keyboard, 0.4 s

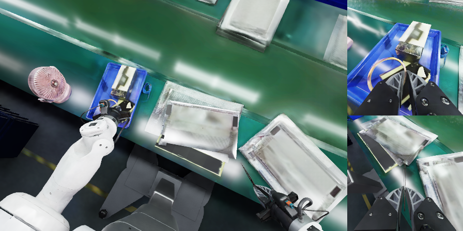R 314 627 -117, -24 85 47, 89 0 46, 4. L -263 658 218, -9 74 66, 99 1 13, 4. Camera 723, 0 96 27, 100 0 0

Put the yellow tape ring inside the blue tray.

R> x4 L> d10 s4 x4
